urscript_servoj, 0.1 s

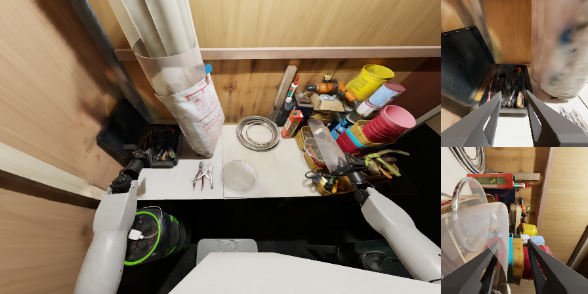R joints 16 -48 0 73 46 15 -31, 545 -607 219, 100 6 4, -4 1 100, 50. L joints -19 23 14 -107 24 20 5, 546 444 268, 95 3 -31, 3 -100 0, 44. Torso joints -97. Base. Head 0 56. Camera 160 59 872, 56 0 -83, 0 -100 0
servoj([0.2824, -0.8308, 0.0008, 1.2801, 0.7965, 0.2558, -0.5389]) # right
rq_move(112) # right
servoj([-0.3240, 0.3999, 0.2519, -1.8653, 0.4270, 0.3562, 0.0820]) # left
rq_move(132) # left
set_torso([-0.097])
set_base([0.000, 0.000, 0.0000])
set_head([0.0000, 0.9733])

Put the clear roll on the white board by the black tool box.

servoj([0.2672, -0.8280, 0.0078, 1.2732, 0.7985, 0.2570, -0.5349]) # right
rq_move(120) # right
rq_move(129) # left
set_base([0.000, 0.000, -0.0001])
set_head([0.0000, 0.9721])
